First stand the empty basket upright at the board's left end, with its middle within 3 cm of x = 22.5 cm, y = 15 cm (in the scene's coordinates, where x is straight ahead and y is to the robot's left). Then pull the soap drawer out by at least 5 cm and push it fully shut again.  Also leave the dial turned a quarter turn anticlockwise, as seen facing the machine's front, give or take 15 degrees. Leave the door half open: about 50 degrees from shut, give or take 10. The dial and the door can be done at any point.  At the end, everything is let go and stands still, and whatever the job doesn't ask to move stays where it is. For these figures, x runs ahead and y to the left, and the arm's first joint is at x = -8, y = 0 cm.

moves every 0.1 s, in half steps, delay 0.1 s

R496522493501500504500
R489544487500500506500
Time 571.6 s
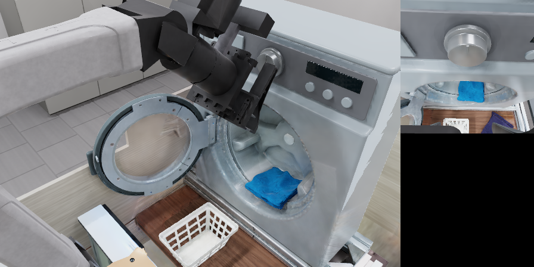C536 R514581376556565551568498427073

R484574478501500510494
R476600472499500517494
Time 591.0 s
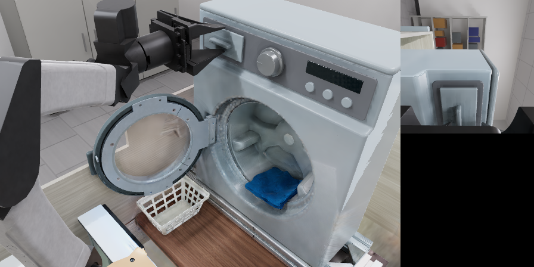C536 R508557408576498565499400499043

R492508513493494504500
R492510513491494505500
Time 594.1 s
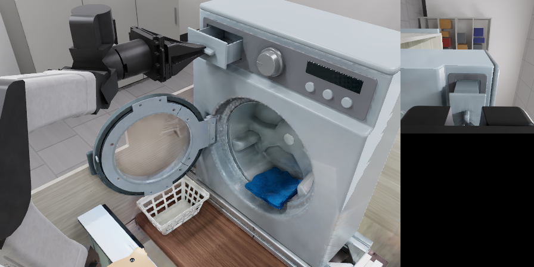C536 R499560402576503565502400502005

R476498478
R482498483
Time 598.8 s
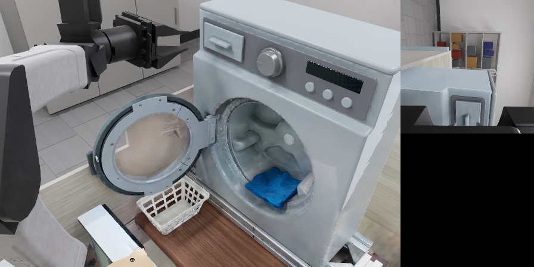C536 R490558411567516573512401511030

R448574469446518541491
R447584465441518540500
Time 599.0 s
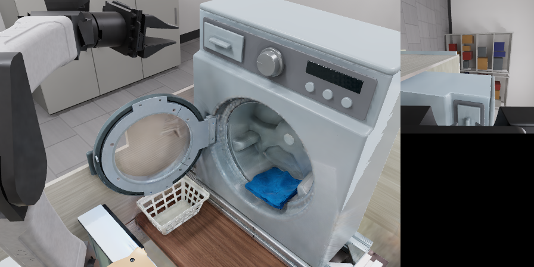C536 R483558413564531571525405520026

R447578460443518537492
R445568459445516539500
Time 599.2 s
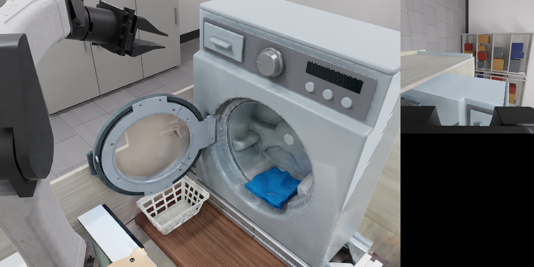C536 R479562414561545565534411531020

R448566456447514538493
R452568455449512538500
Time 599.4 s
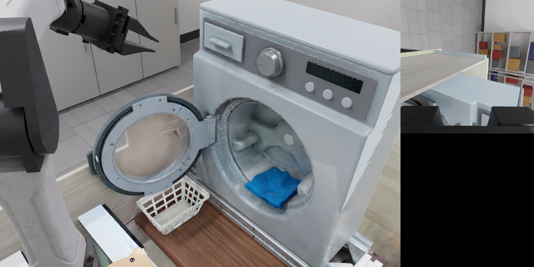C536 R475564415558555561540416537016

R462588454459510528500
R468604454468510519500
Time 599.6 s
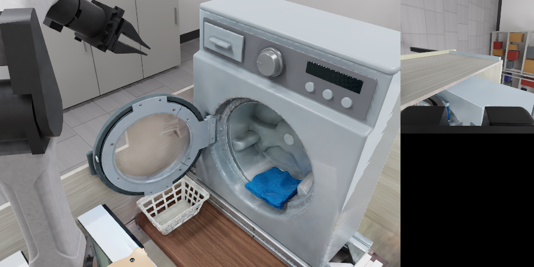C536 R471568414553565555548424544011

R478590459478508509500
R492594463484508503500
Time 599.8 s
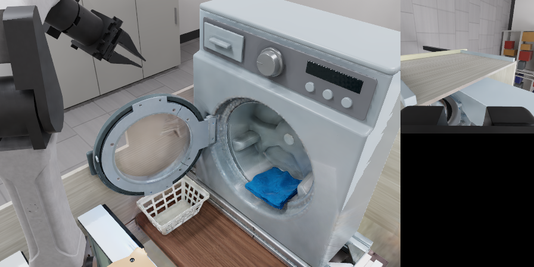C536 R468576412549573548552431550012

R503590465492508501500
R506566473498508501500
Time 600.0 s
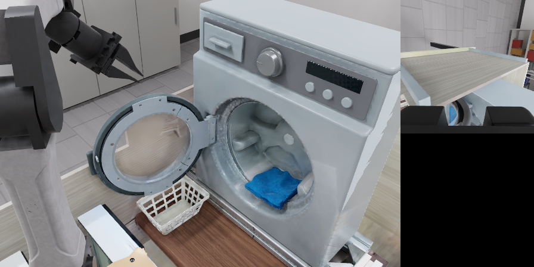C536 R468584410549576544553435554012

R512530467506508500500
R519496460515508501500
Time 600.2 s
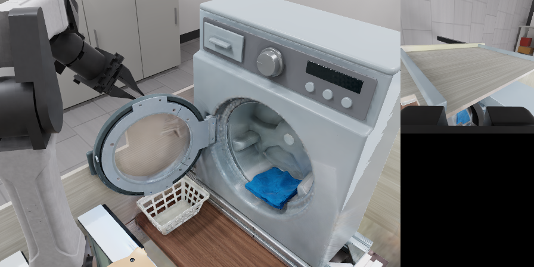C536 R468590408548577541553437557012

R529490440515508499500
R535490428510508499500
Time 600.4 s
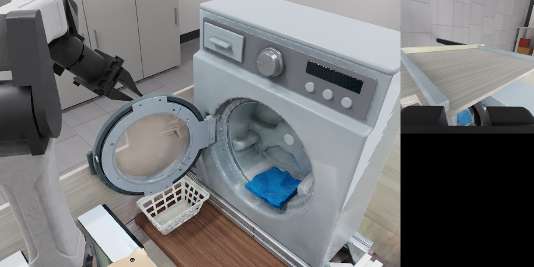C536 R468590406548577543553436555012

R547492419508508498500
R558496412503506495500
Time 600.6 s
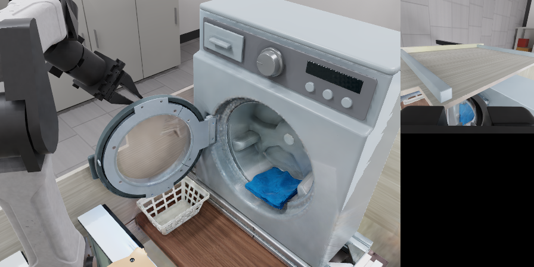C536 R470589400547576545555435552012

R547498430500506494500
R551498435500504494500
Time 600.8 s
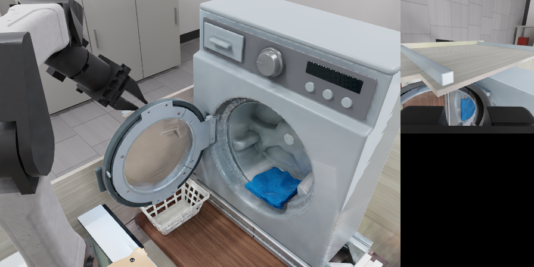C536 R474588394547575545555434551012

R550502442500504494500
R550506442498504494500
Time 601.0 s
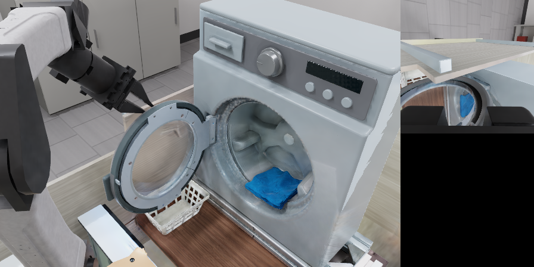C536 R477588392547575546555434551012

R552504445496504495500
R545504456498502494500
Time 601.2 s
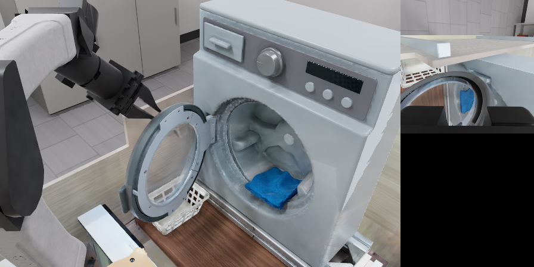C536 R480588388547575546556434551012

R542506461498502494500
R536504463498502494500
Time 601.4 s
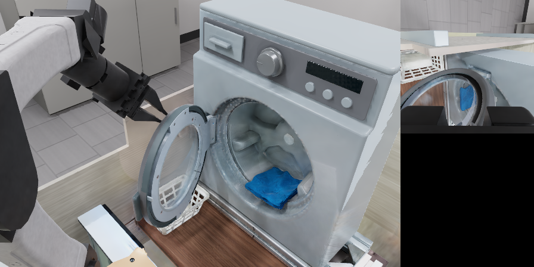C536 R483588386547575546556434551012

R526504470498504494500
R523504474498504494500
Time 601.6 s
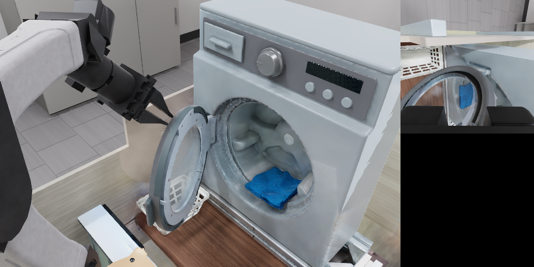C536 R485588385547576546556435551012

R523506474500504494500
R527504472500506494500
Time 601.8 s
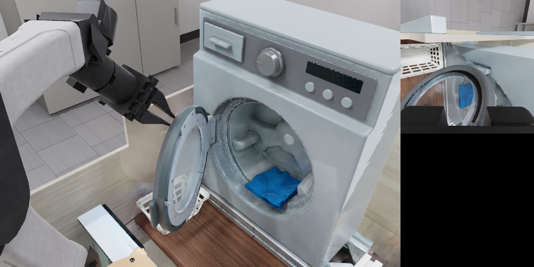C536 R486588385547576546555435552012

R526504470500506494500
R526504470498506494500
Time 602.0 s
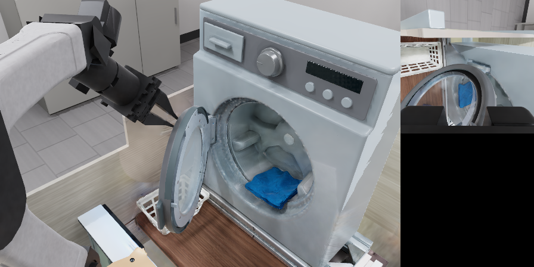C536 R487588384547576546555435552012

R522504472500506494500
R517504475500506494500
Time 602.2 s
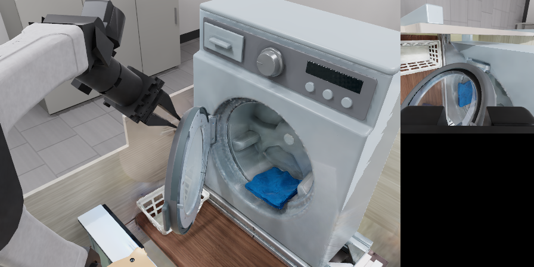C536 R488588384547576546555435552012

R513504477500506494500
R512504477498506494500
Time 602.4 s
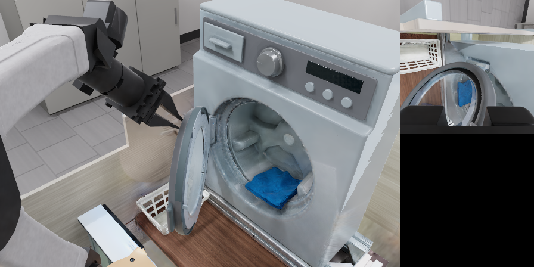C536 R489588383547575546555434552012

R512506477498508494500
R512504477500508494500
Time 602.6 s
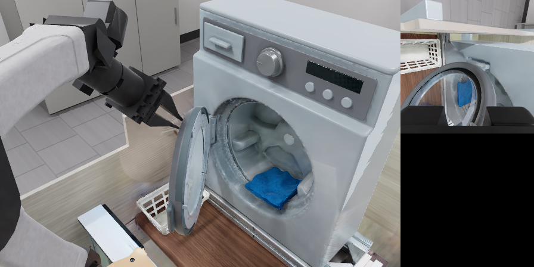C536 R489588383547575546554434552012

R510504480499508496500
R510500484499506496500
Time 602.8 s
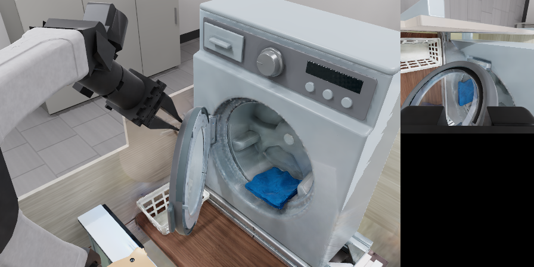C536 R489589382547575546555434552012

R508498491499506496500
R506498494
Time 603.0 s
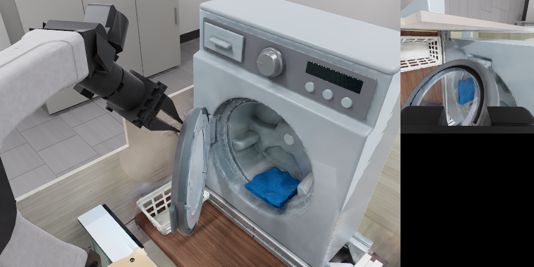C536 R489589381548575545555434551012

R504498494
hold
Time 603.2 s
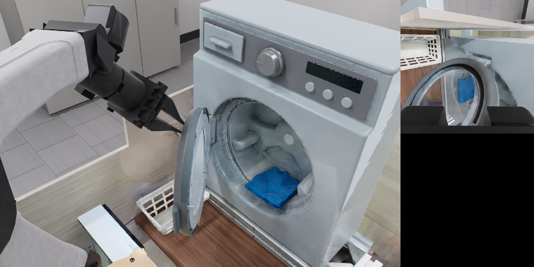C536 R490588381549575545555434551012

hold
hold
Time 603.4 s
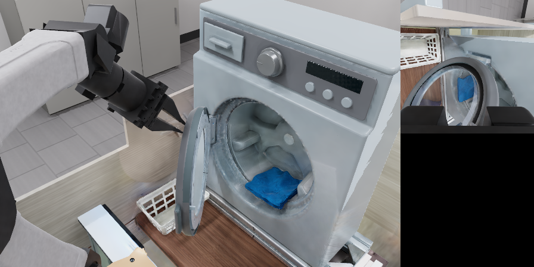C536 R490588381550575545554433551012

hold
hold
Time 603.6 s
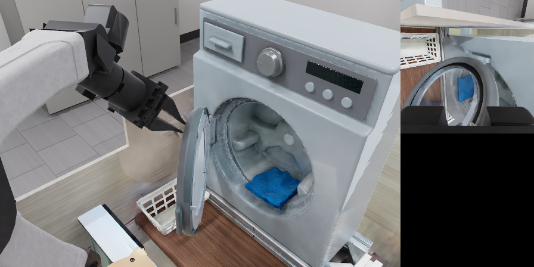C536 R490588381550574544554433551012

R485498492505500496500
R472494486510500491500
R458480476517500482517
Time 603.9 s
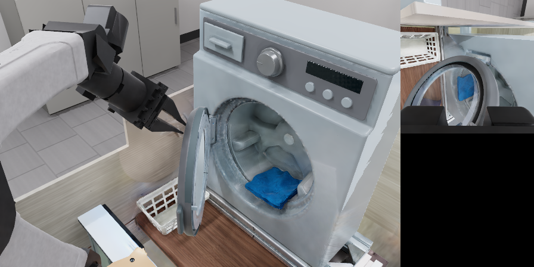C536 R490588380551574544554432550012

R450464476524498476517
R464446474527500474539
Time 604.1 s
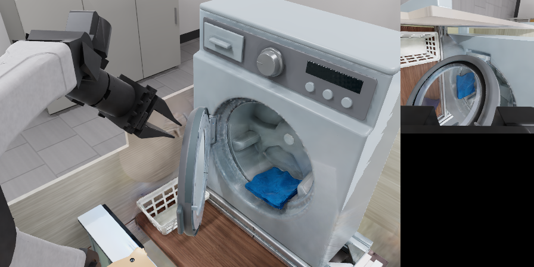C536 R486587377554569548549428548026

R478434471529504472530
R492442475522506478532
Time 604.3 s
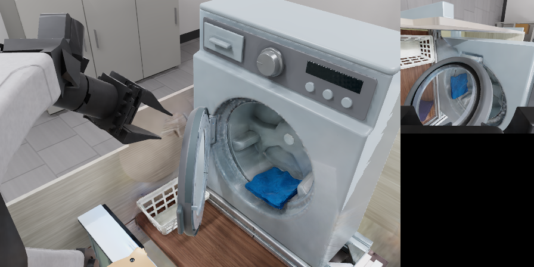C536 R482582375558561555543421543052

R496458480515506482512
R499482490505504490508
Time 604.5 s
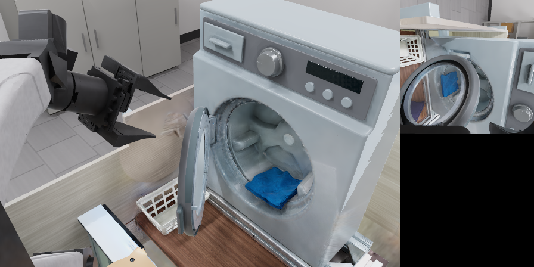C536 R482576373563551558538414535075

R499496496
R496504501
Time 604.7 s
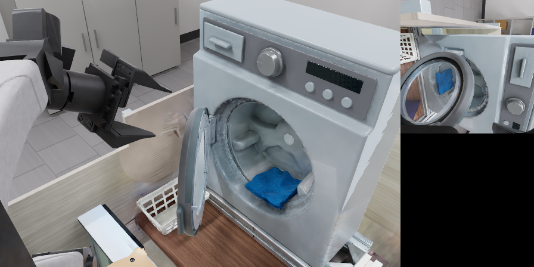C536 R482574372565549558537413533075

R494506502
R493508504
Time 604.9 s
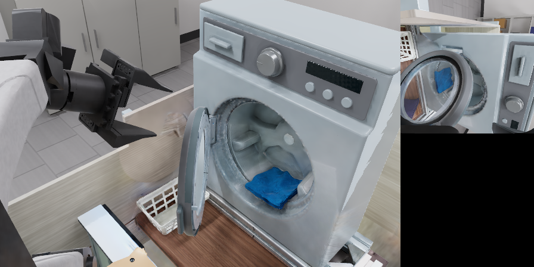C536 R482574372566549557536413532075

R491508505
R493508504
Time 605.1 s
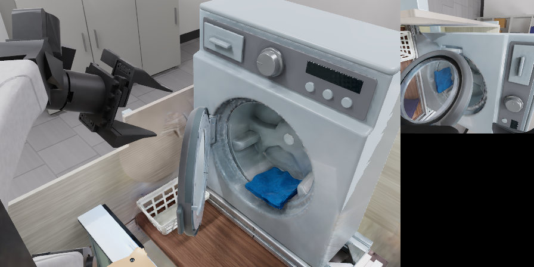C536 R482574372566549558536413533075

R495508504
R496506501
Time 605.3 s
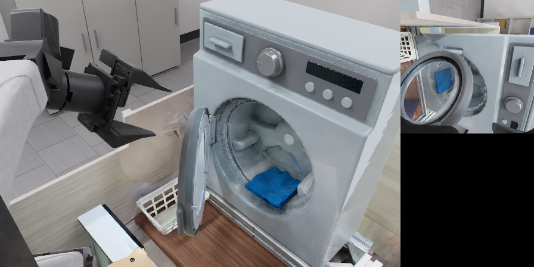C536 R482574372565549558536413533075

R496506501
R497504503
R497504503
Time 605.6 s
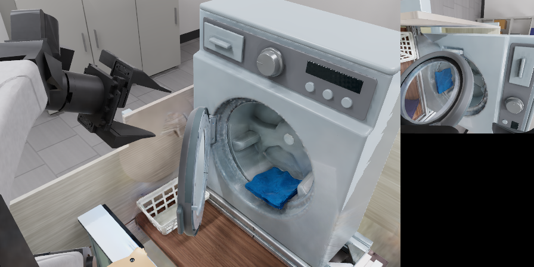C536 R482574372565549558536413533075

R497504503
R497504503
R499502503
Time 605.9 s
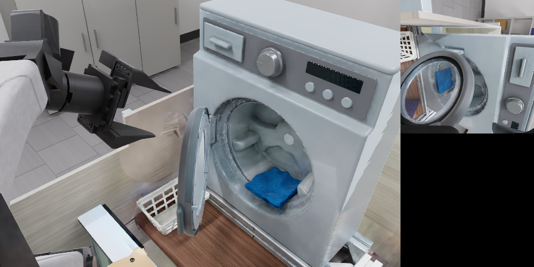C536 R482575372565549558536413534075

hold
hold
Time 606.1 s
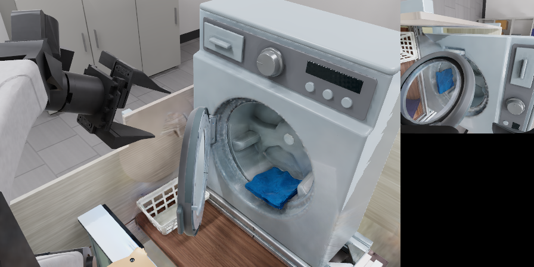C536 R482575372565550558536413534075

hold
hold
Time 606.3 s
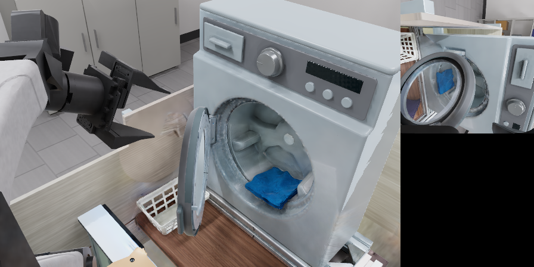C536 R481575373564550558536413534075

hold
hold
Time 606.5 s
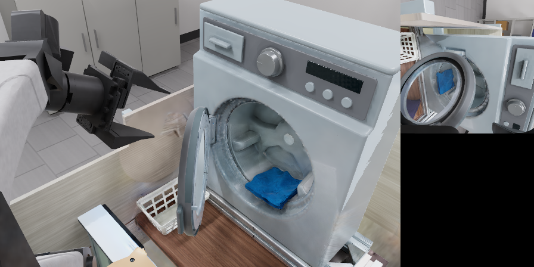C536 R481575373564550558536413534075

hold
hold
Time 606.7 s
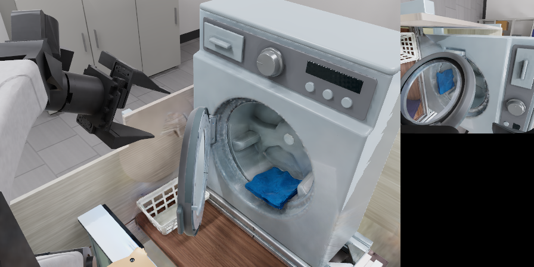C536 R481575373564550558536413534075

hold
hold
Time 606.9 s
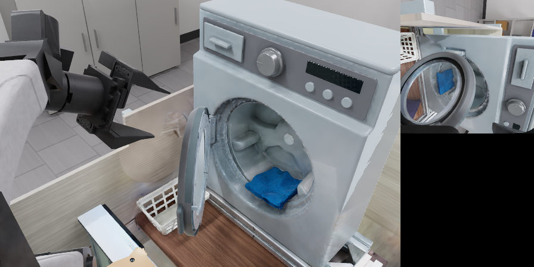C536 R481575373564550558536413534075

hold
hold
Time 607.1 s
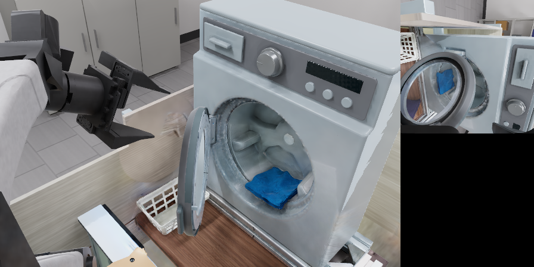C536 R481575373564550558536413534075

hold
hold
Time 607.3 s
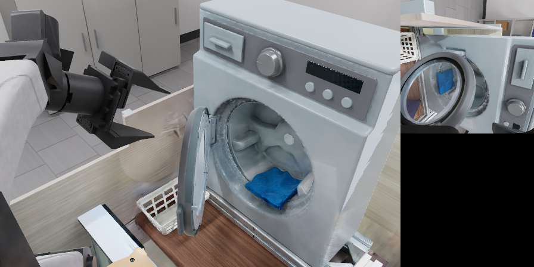C536 R481575373564550558536413534075

done
